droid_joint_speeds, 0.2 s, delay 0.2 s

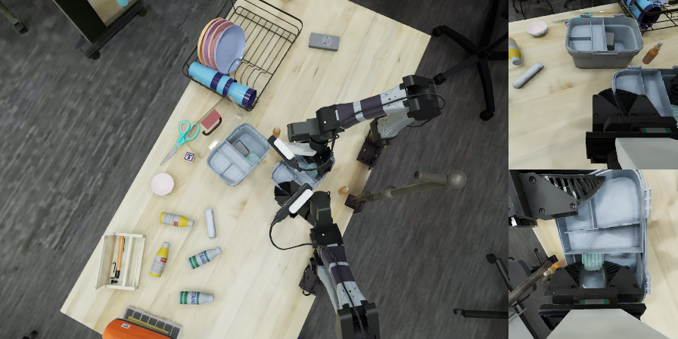R joints 34 86 53 -55 -26 -26, 164 -37 67, -21 40 -89, 83 -41 -38, 38. L joints -53 51 14 1 -29 -19, 241 81 92, 82 -27 -51, -32 -95 -1, 4. Camera 239 257 1244, 9 -16 -98, -90 -45 -1

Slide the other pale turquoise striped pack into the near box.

[-0.01, 0.01, 0.00, -0.01, 0.00, -0.01, 1.00, 0.00, 0.00, 0.00, 0.00, 0.00, 0.00, 1.00]
